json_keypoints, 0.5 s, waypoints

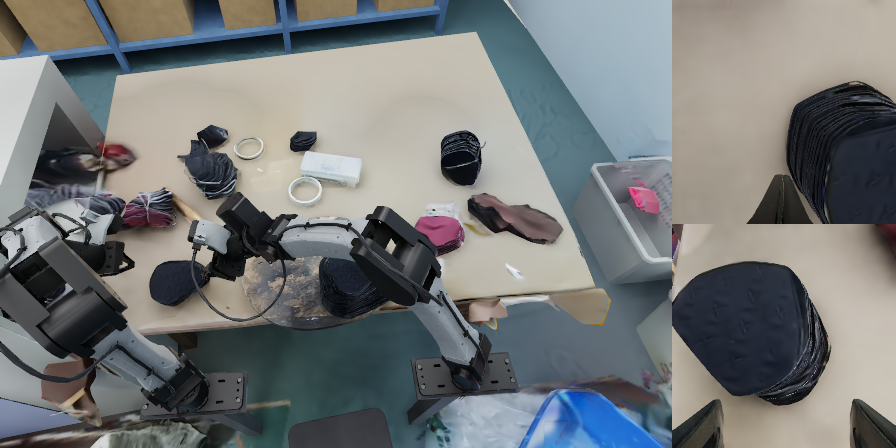R 262 253 93, 8 80 -60, 100 -9 0, 62. L 267 435 92, 32 -29 -90, -9 -96 27, 0. Camera -162 -13 861, 54 -2 -84, -7 -100 -2
{"right": {"points": [252.8, 157.6, 164.8, 221.1, 256.9, 92.6, 302.8, 249.2, 92.8]}, "left": {"points": [229.0, 469.5, 200.1, 265.9, 425.3, 94.4, 267.8, 444.4, 88.9]}}

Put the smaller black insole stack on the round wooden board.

{"right": {"points": [248.8, 167.6, 97.1, 217.3, 265.7, 23.3, 298.2, 257.6, 22.8]}, "left": {"points": [224.9, 466.3, 134.6, 260.8, 421.3, 28.8, 262.6, 440.4, 23.2]}}
